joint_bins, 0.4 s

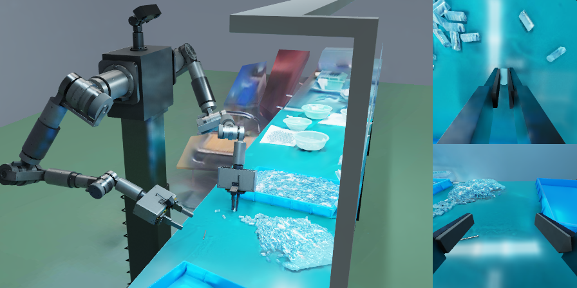R joints 61 -74 -77 -119 27 24 -7, 368 -412 112, 93 0 -37, 0 -100 -1, 80. L joints -123 -114 155 -61 -25 81 20, 447 -93 17, 2 -28 -96, -100 -5 0, 8. Camera 946 -1678 893, -32 88 -34, 94 34 0

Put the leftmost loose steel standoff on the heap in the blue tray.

128 128 128 128 128 128 128 255 116 145 115 95 115 156 131 0
